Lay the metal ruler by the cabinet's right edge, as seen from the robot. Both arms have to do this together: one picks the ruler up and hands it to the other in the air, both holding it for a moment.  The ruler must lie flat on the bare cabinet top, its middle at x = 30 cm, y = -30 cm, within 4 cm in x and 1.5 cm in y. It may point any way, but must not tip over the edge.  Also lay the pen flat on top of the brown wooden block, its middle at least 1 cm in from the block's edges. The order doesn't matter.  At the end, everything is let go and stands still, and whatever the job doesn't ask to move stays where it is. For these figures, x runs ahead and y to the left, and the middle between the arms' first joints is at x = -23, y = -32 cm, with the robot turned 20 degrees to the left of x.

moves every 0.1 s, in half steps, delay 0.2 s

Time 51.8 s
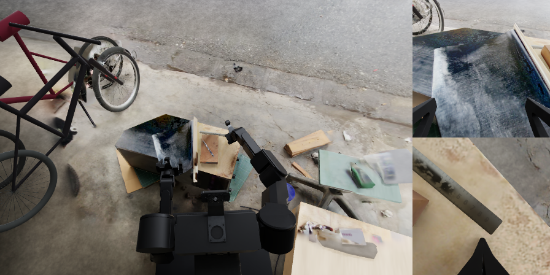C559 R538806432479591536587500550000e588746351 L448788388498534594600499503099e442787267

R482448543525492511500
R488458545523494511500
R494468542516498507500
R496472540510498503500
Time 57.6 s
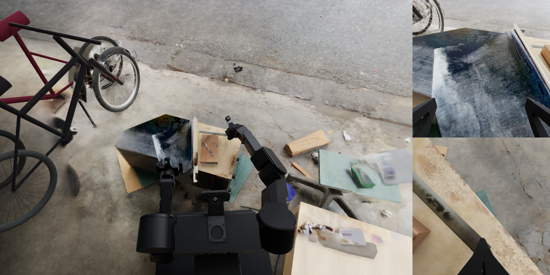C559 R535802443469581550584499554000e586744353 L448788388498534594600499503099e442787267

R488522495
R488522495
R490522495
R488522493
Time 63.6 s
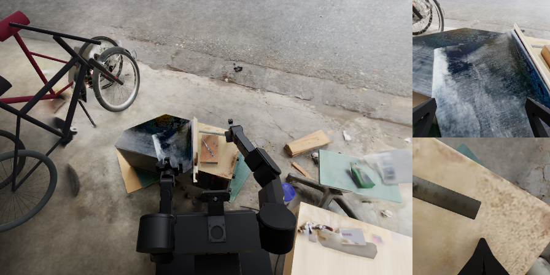C559 R540806431496597524598499519000e581746353 L448788388498534594600499503099e442787267

R500510494
R502510494
R500510494
R500508494
R500510494
R500510494
R502510494
R500510494
R502508494
R502484494504496500500
R500460494510492501500
R500444502522484503500
R501428518534480506500
R494436534536480508500
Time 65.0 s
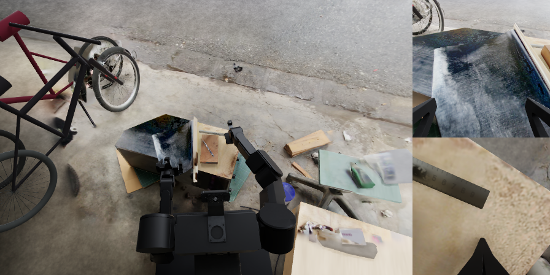C559 R539805428492596526597501525000e584748351 L448788388498534594600499503099e442787267

R486454539536478510500
R480472545531480512500
R485484547531482512500
R493496548529484512500
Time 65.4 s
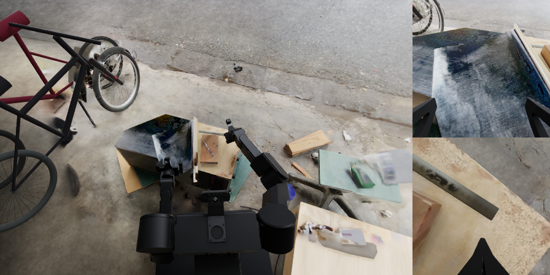C559 R534798433478586545590500543000e590749348 L448788388498534594600499503099e442787267

R500512544526486509500
R510522531514496503500
R517526517
R501518510
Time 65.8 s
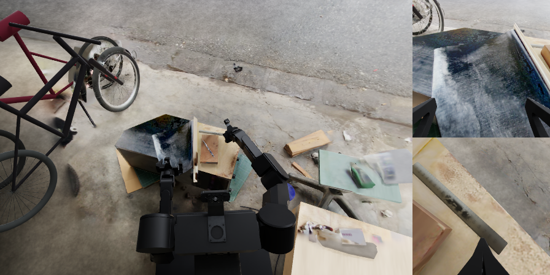C559 R532801439466575556586500552000e589749348 L448788388498534594600499503099e442787267

R493512510
R495502512
R499500512
R499504512
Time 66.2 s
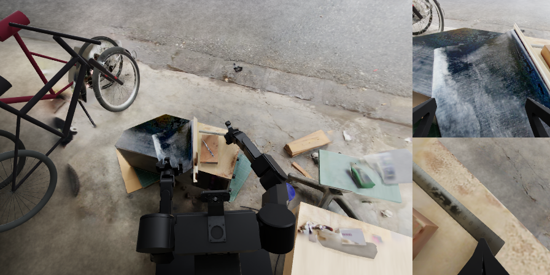C559 R532805439465575557586501551000e588750348 L448788388498534594600499503099e442787267

R501510510
R502516508
R504520506496500494500
R506526506496500494500
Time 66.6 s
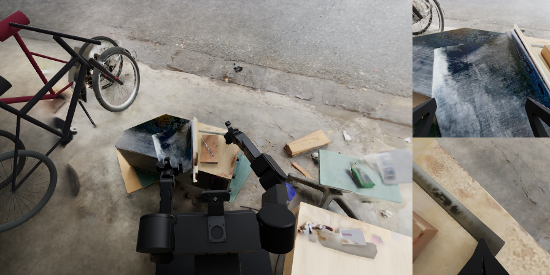C559 R532805440464573558586501552000e588750348 L448788388498534594600499503099e442787267

R506524504496500492500
R508524502493502490500
R508524502493502490500
R508524502494502492500
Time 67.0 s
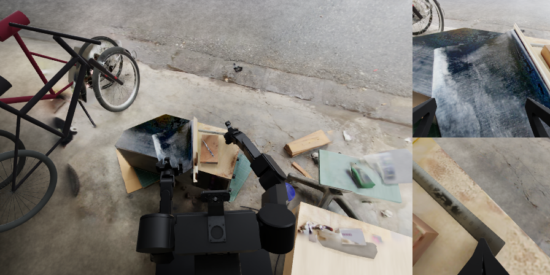C559 R531805441463572559585501552000e588750348 L448788388498534594600499503099e442787267

R508524500494502492500
R510524501493502490500
R508524500493500490500
R508522500494500492500
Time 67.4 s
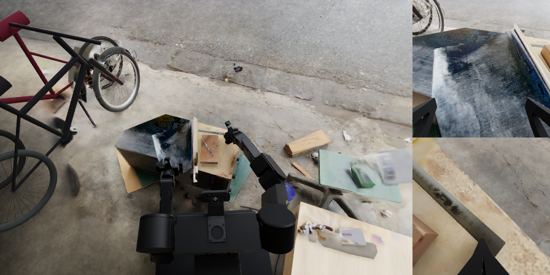C559 R531805441463572559585501552000e587750348 L448788388498534594600499503099e442787267

R510522501494502492500
R510524501494502492500
R510524501494502492500
R510524501494502492500
R510524501494502492500
R510524499490502493500
R510524499486502497500
R514522495484504495500
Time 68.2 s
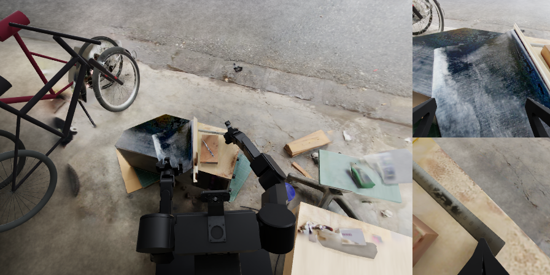C559 R531805441462572558585503552000e587750348 L448788388498534594600499503099e442787267

R517522491483506489500
R519520491483510485500
R523518485481510483500
R527518483479508483500
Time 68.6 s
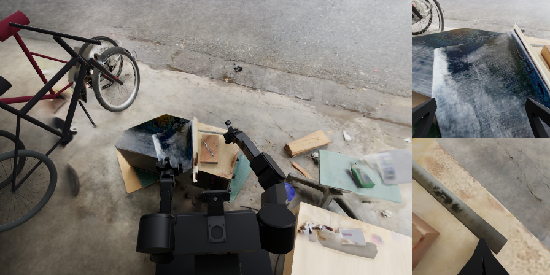C559 R531806440465577554587505548000e586750348 L448788388498534594600499503099e442787267

R527518481479510485500
R529518484479512485500
R527518483477510485500
R529518484477510485500
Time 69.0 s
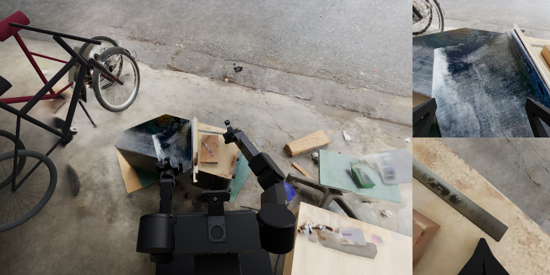C559 R532806437473584547590506543000e586750349 L448788388498534594600499503099e442787267

R500500500500500500500
R500500500500500500500
R502504504496504498500
R504502508
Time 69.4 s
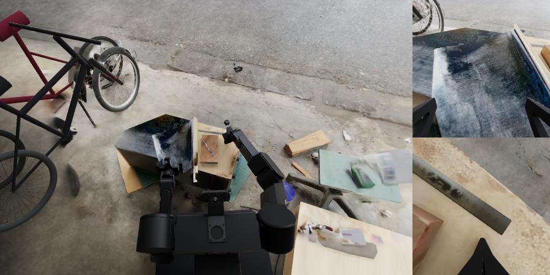C559 R531806435473586544591507541000e585750349 L448788388498534594600499503099e442787267

R507502510
R507502510
R507502510
R507502510
R507502510
R507482510
R507460510
R505440512
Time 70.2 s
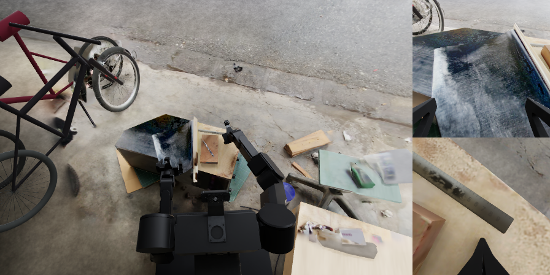C559 R531806434474586543591508541000e585750349 L448788388498534594600499503099e442787267

R503422520506500498500
R505430526510500499500
R506442532510500501500
R506450540514496499500
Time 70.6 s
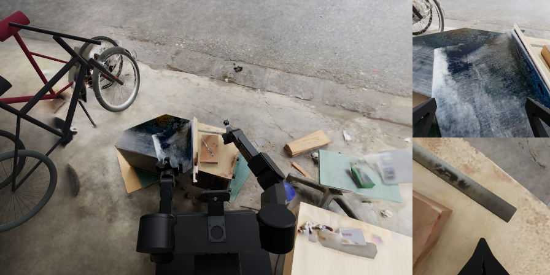C559 R531803432475589539591508540000e586750349 L448788388498534594600499503099e442787267

R507452548518492499500
R513454555518492497500
R521456559518496495500
R519448563520496493500
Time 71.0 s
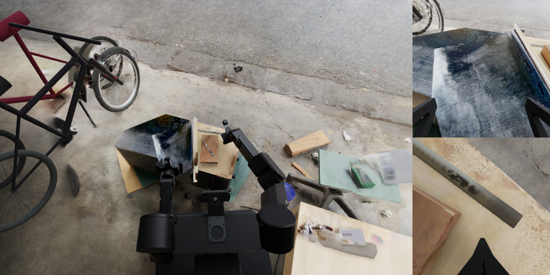C559 R529803432470587540588509546000e586750349 L448788388498534594600499503099e442787267

R513440563520494495500
R511432565518496495500
R512430567520496495500
R510430569520494495500
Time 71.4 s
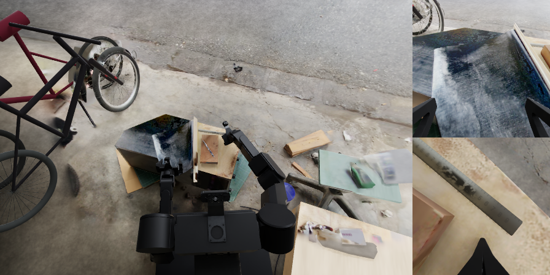C559 R530806434469585543586506551000e586749349 L448788388498534594600499503099e442787267

R510430567518496495500
R513430563516500495500
R507430554514502495500
R505430552514502497500
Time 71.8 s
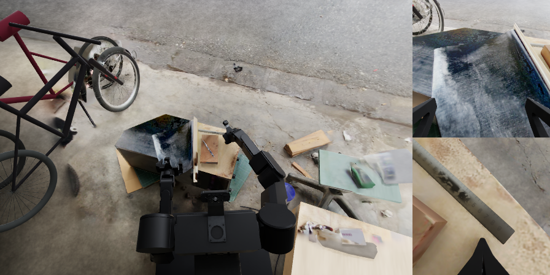C559 R531806437468583545584503554000e586748350 L448788388498534594600499503099e442787267

R503430550514500497500
R503430550512500497500
R503430550512502497500
R500434546512502499500
R495454528508498500500
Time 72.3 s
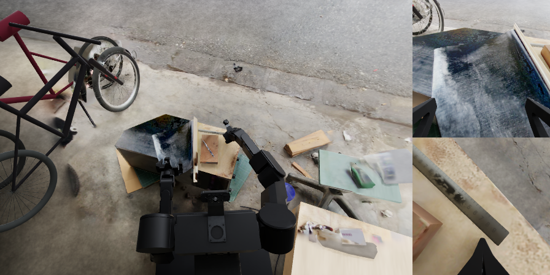C559 R532803440469583547585501553000e586746351 L448788388498534594600499503099e442787267

R495482510
R498496502
R498496502
R498496502
